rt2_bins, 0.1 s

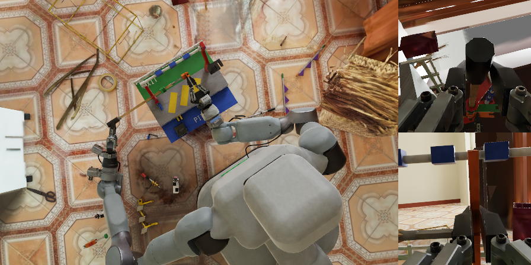R 498 -34 438, 97 -2 25, -2 -100 0, 8. L 508 338 415, 74 -65 20, -26 0 96, 22. Camera 223 91 1533, 4 -3 -100, -56 -83 0

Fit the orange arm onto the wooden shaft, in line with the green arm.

0 128 132 128 128 129 128 247 128 128 128 128 128 128 255
